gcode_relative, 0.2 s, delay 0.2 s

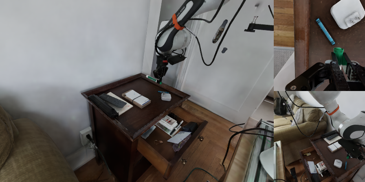R 601 -195 81, -4 -2 -100, -5 100 -1, 16. Camera 182 462 451, 58 -63 -52, -70 -71 9

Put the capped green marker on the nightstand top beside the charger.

G91 G1 X3.4 Y-1.5 Z-12.2 A0.1 B0.1 C0.7 S0.0
